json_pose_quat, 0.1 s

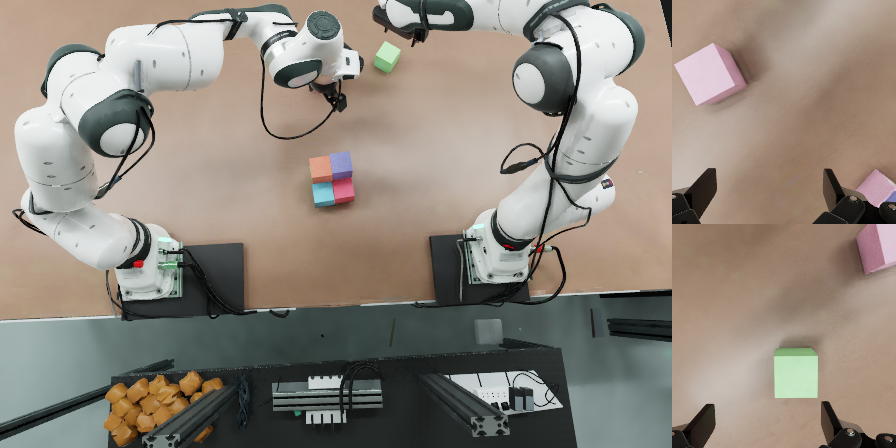R 575 -258 162, 0 0 -100, 57 82 0, 89. L 389 -23 153, 6 1 -100, -72 -70 -5, 88. Camera -200 -25 1242, 20 -1 -98, -5 -100 0
{"right": {"position": [0.575, -0.258, 0.162], "rotation": [0.001, 0.301, 0.954, -0.001], "gripper": 0.089}, "left": {"position": [0.389, -0.023, 0.153], "rotation": [0.016, -0.920, 0.390, -0.027], "gripper": 0.088}}

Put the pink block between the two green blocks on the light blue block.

{"right": {"rotation": [0.000, 0.300, 0.954, -0.002]}, "left": {"position": [0.431, -0.033, 0.134], "rotation": [-0.001, -0.959, 0.283, -0.001], "gripper": 0.089}}
